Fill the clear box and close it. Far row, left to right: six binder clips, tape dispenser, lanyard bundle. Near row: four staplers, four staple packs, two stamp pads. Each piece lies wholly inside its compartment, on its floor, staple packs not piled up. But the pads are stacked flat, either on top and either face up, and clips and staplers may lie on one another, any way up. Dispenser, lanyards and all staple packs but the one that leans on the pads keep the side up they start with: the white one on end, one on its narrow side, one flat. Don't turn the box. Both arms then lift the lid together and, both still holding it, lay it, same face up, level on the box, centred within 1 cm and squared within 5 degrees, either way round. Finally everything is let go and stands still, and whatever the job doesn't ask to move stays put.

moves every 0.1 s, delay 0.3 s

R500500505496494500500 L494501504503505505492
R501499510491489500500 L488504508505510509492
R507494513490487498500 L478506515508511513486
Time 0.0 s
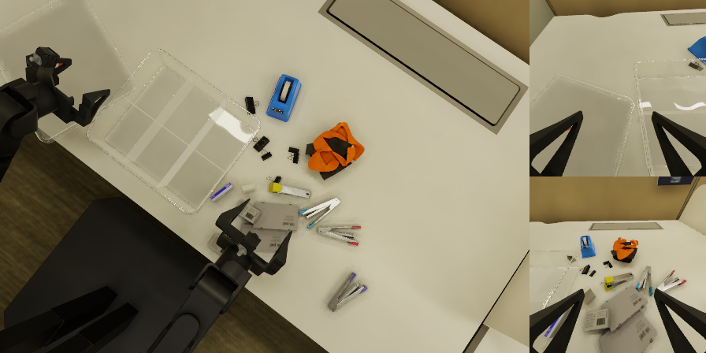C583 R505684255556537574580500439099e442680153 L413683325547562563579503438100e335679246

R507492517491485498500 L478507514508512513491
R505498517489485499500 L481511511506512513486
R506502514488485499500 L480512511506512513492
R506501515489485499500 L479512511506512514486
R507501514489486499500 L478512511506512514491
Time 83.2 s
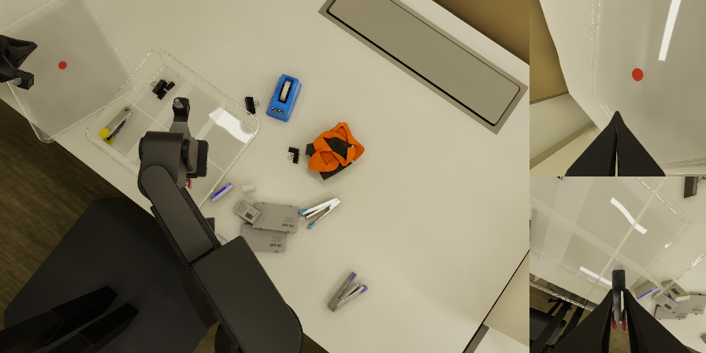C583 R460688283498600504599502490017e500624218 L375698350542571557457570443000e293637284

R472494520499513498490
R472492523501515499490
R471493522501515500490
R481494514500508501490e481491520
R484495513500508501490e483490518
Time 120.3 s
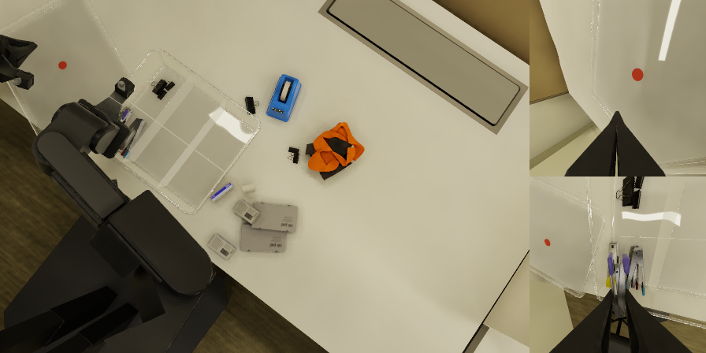C583 R423690300486596523581524447017e472642233 L375698350542571557457570443000e293637284

R500494504
R499494504
R499494504
R499495503
R499496502
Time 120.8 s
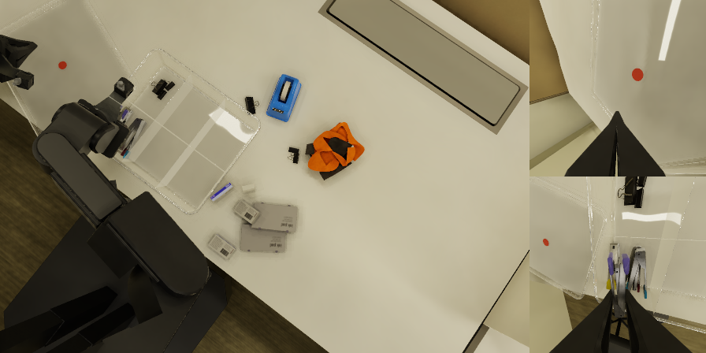C583 R422691299485596522581524447017e470644233 L375698350542571557457570443000e293637284

R499497502
R500497501
R500498501
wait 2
R499505502
R498511503
R498516501
R499521498
R501519497
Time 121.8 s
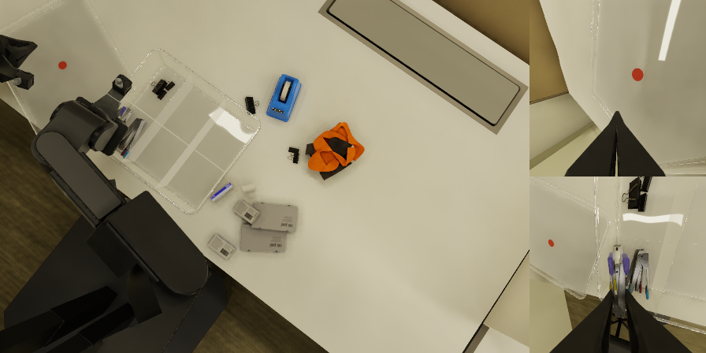C583 R421690301485596524582526448017e470644233 L375698350542571557457570443000e293637284

R501515499
R500513499
R499514498
R500515498
R500515498
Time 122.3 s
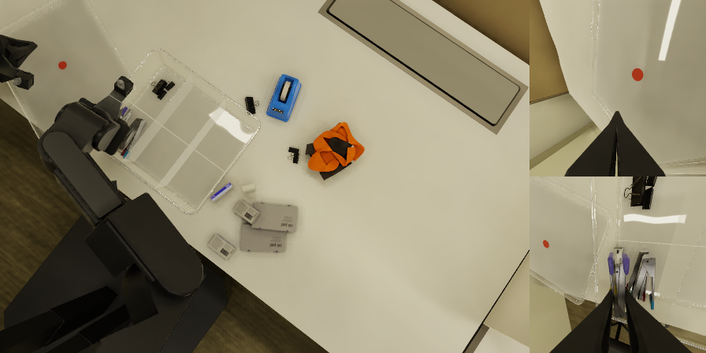C583 R420695302484596524582526449017e468647232 L375698350542571557457570443000e293637284

R501512498
R502511496
R503510496
R503509496
R503509496
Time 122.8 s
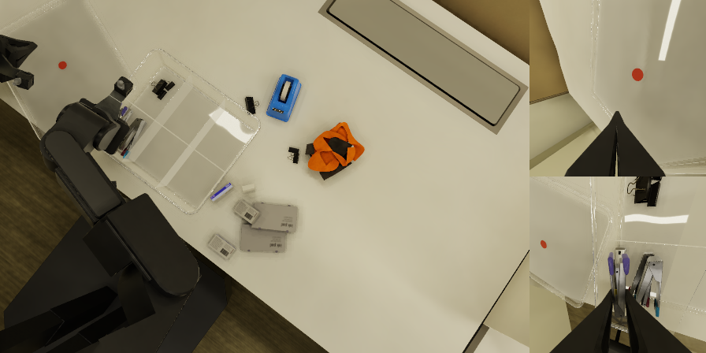C583 R419697303484596525582527449017e466648232 L375698350542571557457570443000e293637284

R503508496
R503505498
R502503498
R501502499
hold
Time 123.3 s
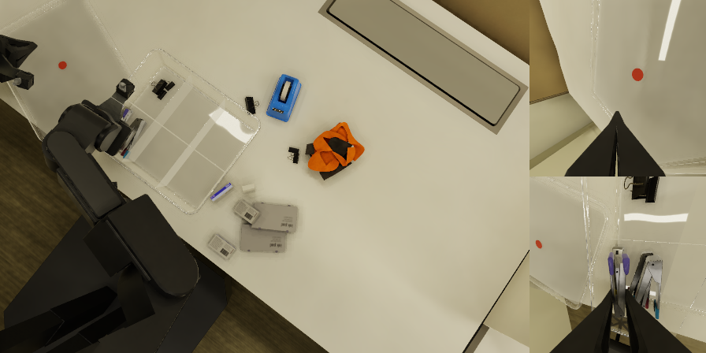C583 R419699302484596523581526448017e466649231 L375698350542571557457570443000e293637284

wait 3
R500500500500500500517
R500500500500500500517
R500500500501500501511
hold
R499498500
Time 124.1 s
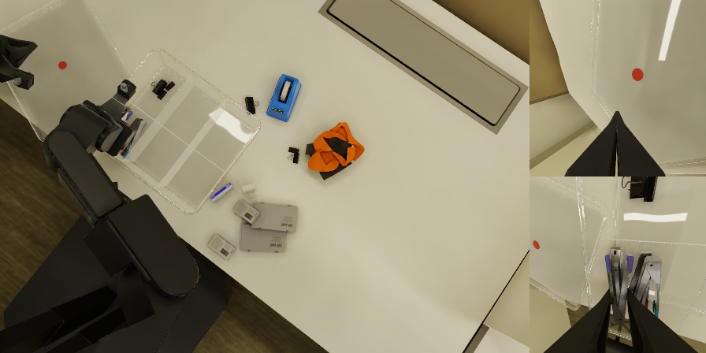C583 R420699302485596523581526447027e466649231 L375698350542571557457570443000e293637284

R500497501
R501490501
R501483501
R512480503502499498500
R524479507504497496500
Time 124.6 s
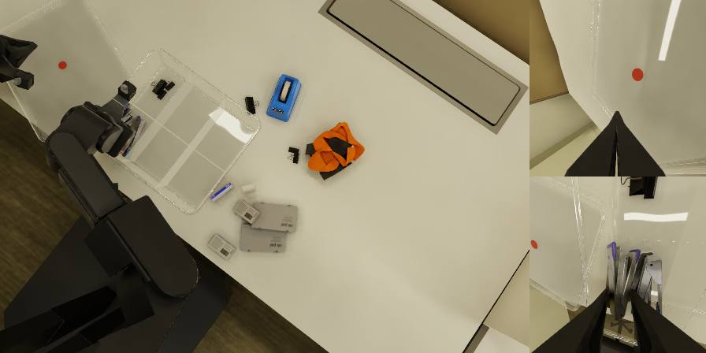C583 R420700301484596523581526447032e466649231 L375698350542571557457570443000e293637284

R536479509505497494500
R537481507504498494500
R534480506504497494500
R532479508505496495500
R534479508505497494500
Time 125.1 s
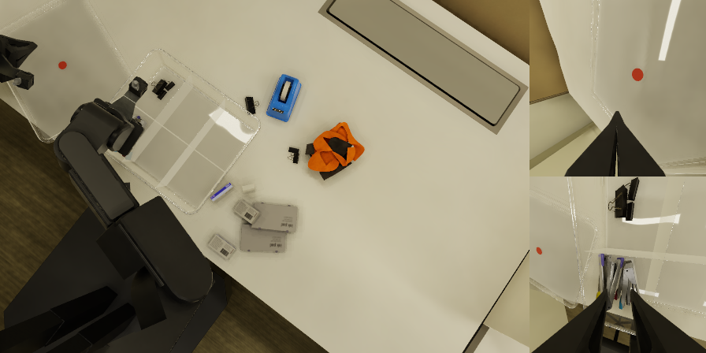C583 R431694302487596524582524447032e474645230 L375698350542571557457570443000e293637284

R535480506504498494500
R535479507504497494500
R535479507504497494500
R535483507504497494500
R535485506504497494500
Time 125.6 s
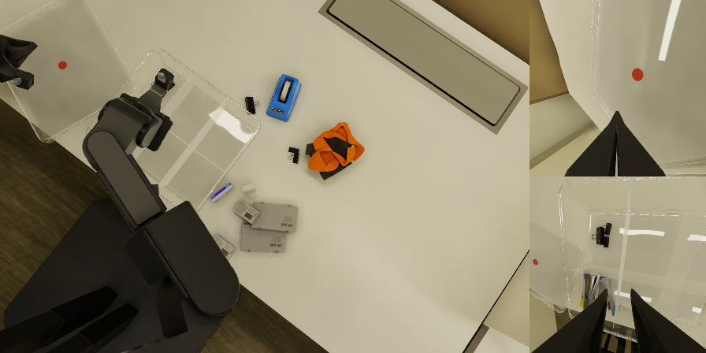C583 R447688304493596528585520452032e484638227 L375698350542571557457570443000e293637284

R537488506504498495509
R540490507504499494509
R541492506503500494511
R543493507503500494507
R544493508503500494510
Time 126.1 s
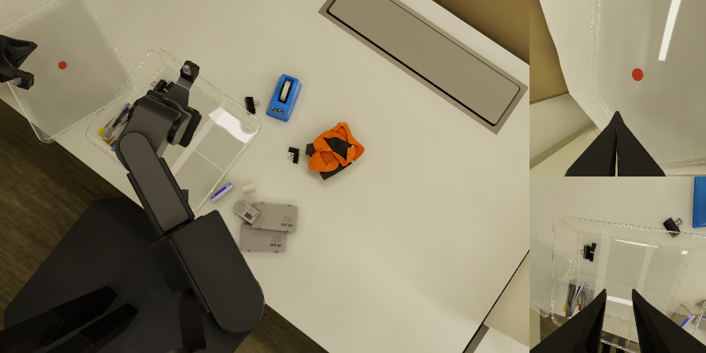C583 R462684305499595532589516458040e493633222 L375698350542571557457570443000e293637284

R545493507503500494507
R545493507504500494510e510494491
R546492507504501495507e509495491
R544495506503501496510
R543498503502501495507
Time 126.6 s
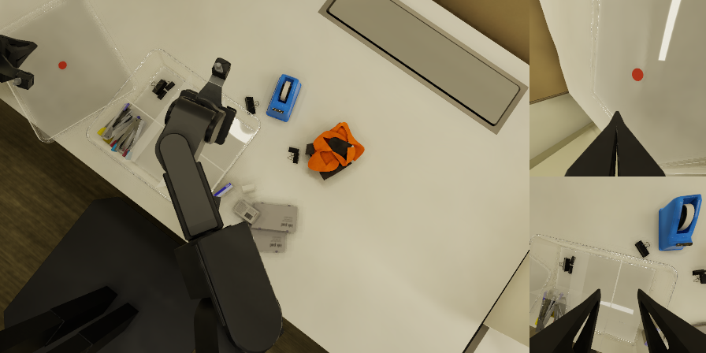C583 R480684307506593537592509463055e498630218 L375698350542571557457570443000e293637284

R545495505502501494510
R546491507503500494507
R532491506502501496500
R529495504502502497507
R525498507503500497507
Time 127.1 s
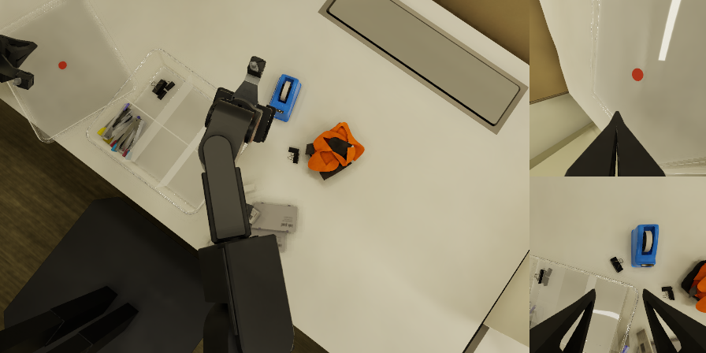C583 R495685308510591541594505466068e501628214 L375698350542571557457570443000e293637284

R528498507502501496500
R521495505501502497500
R514496508
R508499510
R508501510
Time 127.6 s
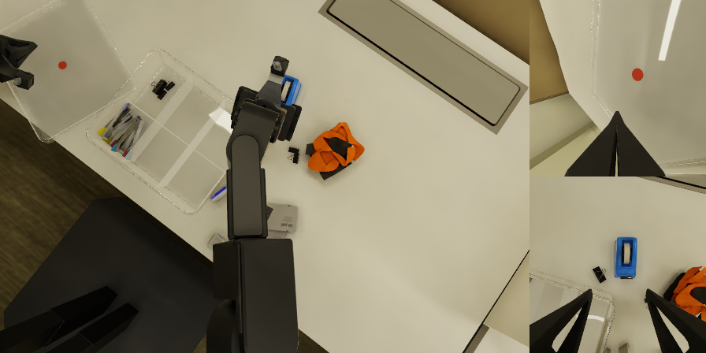C583 R506687310514589543594502466076e502626214 L375698350542571557457570443000e293637284

R504499511
R503499510
R503498510
R504499509
R503498510
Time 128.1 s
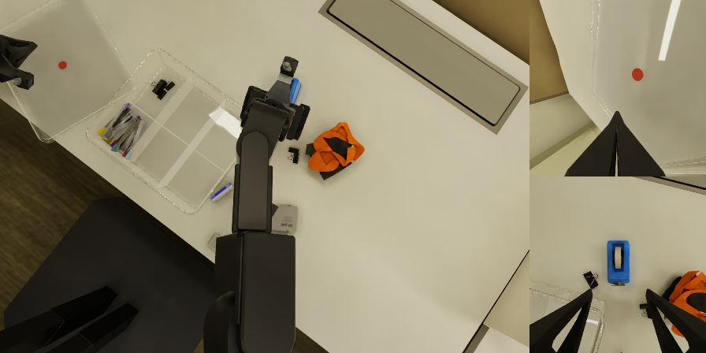C583 R510690311515589543594501465076e501626216 L375698350542571557457570443000e293637284

R502496508
R501493507
R500491507
R500491507
R500491507
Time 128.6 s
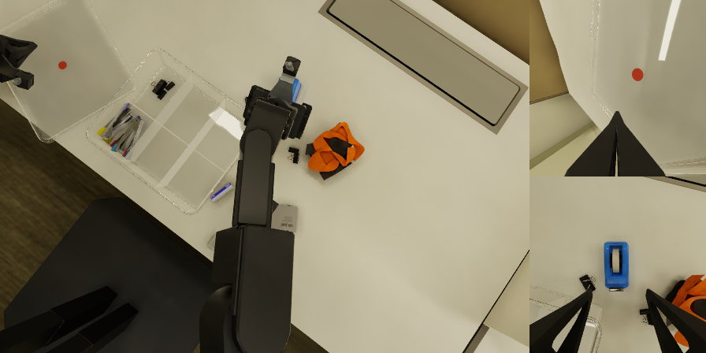C583 R511692312515589542593501465076e500627218 L375698350542571557457570443000e293637284

R500491507
R499493507
R499497504
hold
hold
hold
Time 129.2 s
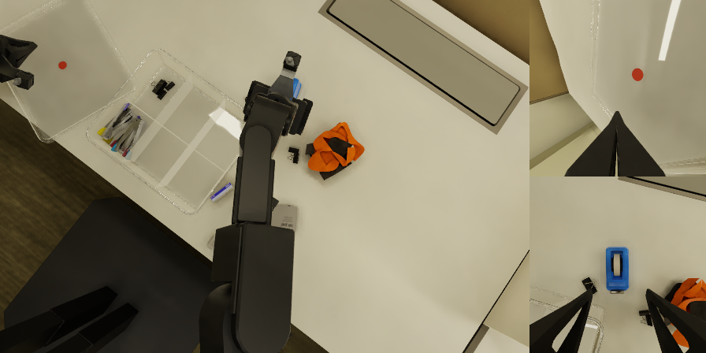C583 R511690314516589544594501465076e500626219 L375698350542571557457570443000e293637284

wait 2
R502506505500499499500
R503512510
R503519511
R503522509
R505522506
R508521504
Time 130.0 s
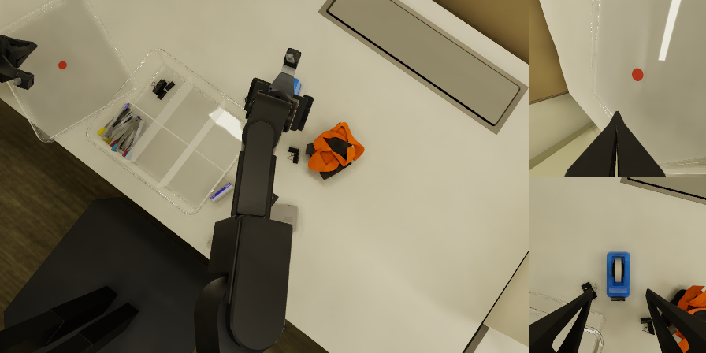C583 R512692317515588545594501466076e497626222 L375698350542571557457570443000e293637284

R507512501
R505505498
R502501499500499500460
R502500499500499500460
R503500498500501499472
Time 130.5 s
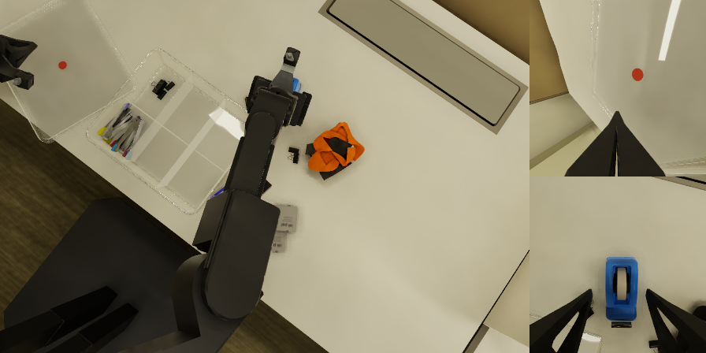C583 R512700321516588544594501466076e490626230 L375698350542571557457570443000e293637284

R501500499500500499490
R499501500500499500490
R499501499500499500490
R499490499
R500480499
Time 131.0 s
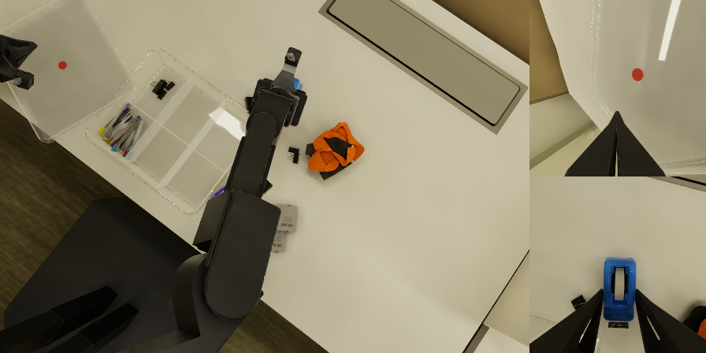C583 R513700321516588544594500466044e491626229 L375698350542571557457570443000e293637284

R498463503
R496449507503498500490
R489444510504498500490
R484449507504498500490
R471469499504498501490e509507484
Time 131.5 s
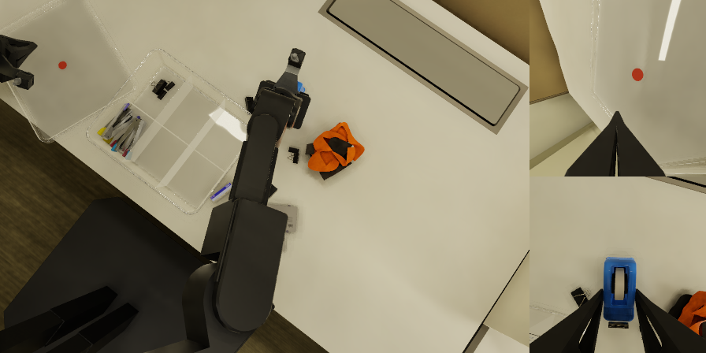C583 R514694317517590541593499465044e495625226 L375698350542571557457570443000e293637284

R464484492504500501490e505517482
R458495489504500502490
R455505484500499502490
R458502484501500502490
R460497486502500501490
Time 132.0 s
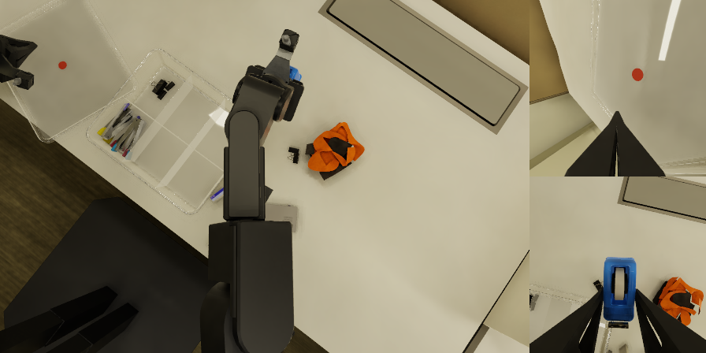C583 R506677315520588543592499460044e501623219 L375698350542571557457570443000e293637284

R460499485501500500490
R458501486501500500490
R456502491501501501490
R454502496501502502490e483518509
R451501504501502502490e477516518
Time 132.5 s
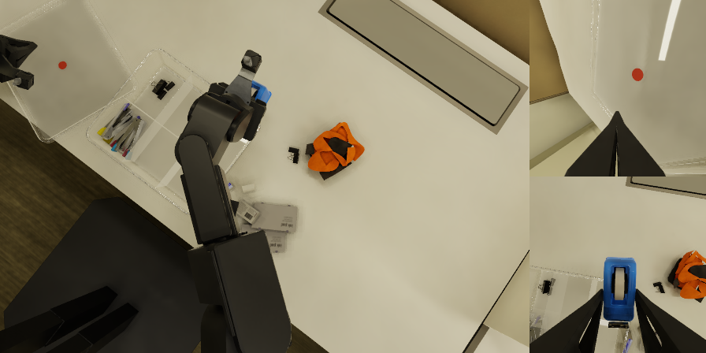C583 R491677307523588542589499454044e499630216 L375698350542571557457570443000e293637284

R447502508501503503490
R465500508
R471501507501500501490
R477501505501504501490
R475502506501503501490
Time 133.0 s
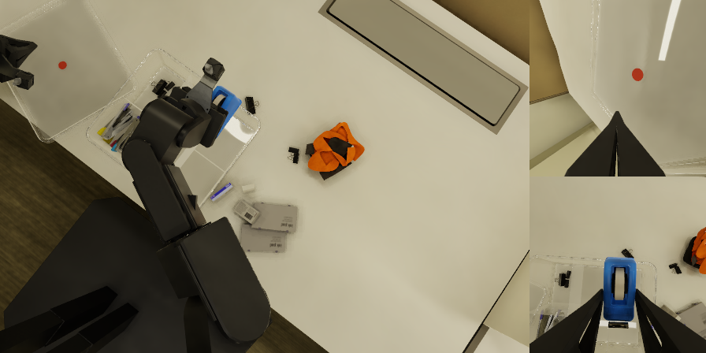C583 R474677307525588540585500447044e492634222 L375698350542571557457570443000e293637284

R476503507
R485508504499501500490
R493512501499503500490
R492513501
R488512501499501501490
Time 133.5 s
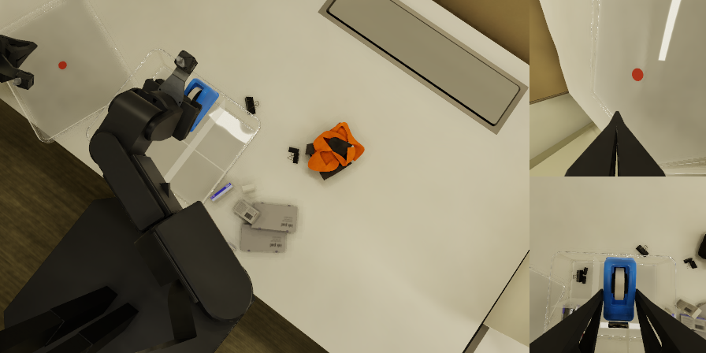C583 R466677309526588541583501444044e487635227 L375698350542571557457570443000e293637284

R490509502500502501490
R490509502
R490510501
R492509500500501500490
R494506501
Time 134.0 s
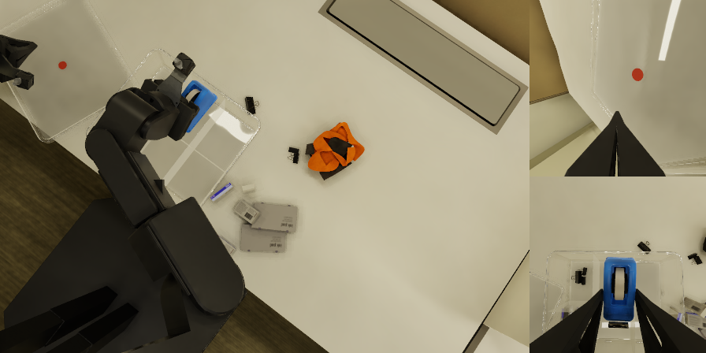C583 R464680310527588539581501441044e484636229 L375698350542571557457570443000e293637284

R495504501
R495504500
R495504500
R495504500
R496503500
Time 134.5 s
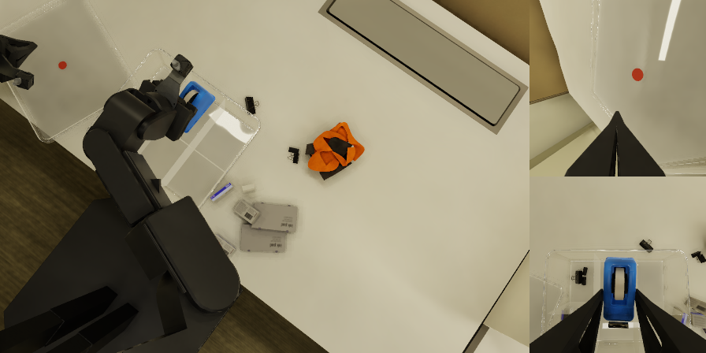C583 R463681310528588539581500441044e482638229 L375698350542571557457570443000e293637284

R498501500
hold
hold
R499510502
R499520503499501501490
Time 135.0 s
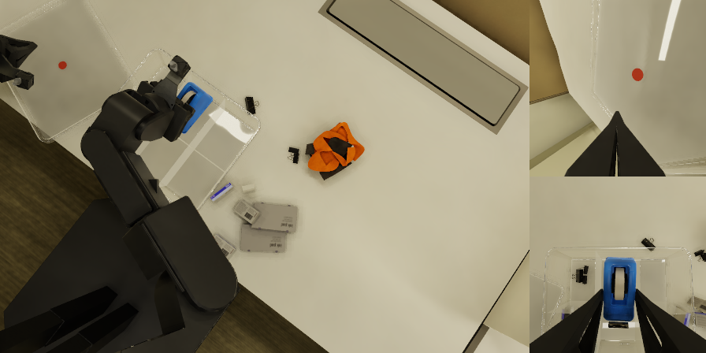C583 R462682310528588539581501441044e481639229 L375698350542571557457570443000e293637284

R498528500498501502490
R500524499
R501519498
R500510499
R499508500
R498508501
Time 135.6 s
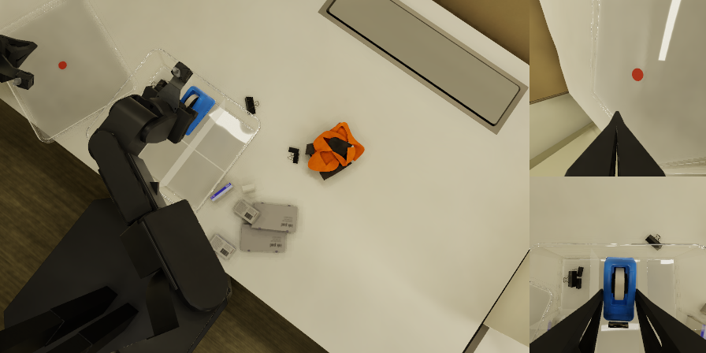C583 R462692310530587539581499441044e478644228 L375698350542571557457570443000e293637284

R498510499
R498510498
R499508499
R499507500
R498508500
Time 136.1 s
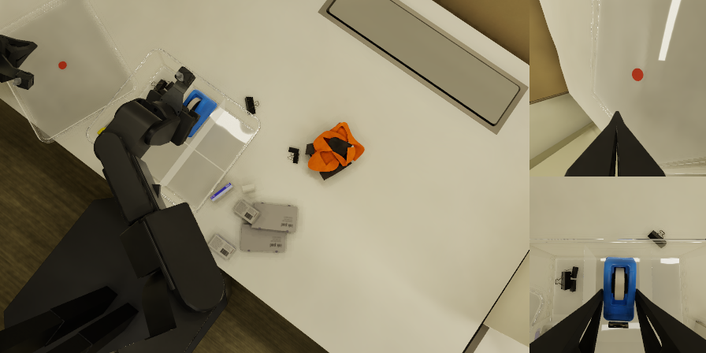C583 R462696310530587539581499441044e476646227 L375698350542571557457570443000e293637284

R497506500
R498503500
hold
hold
hold
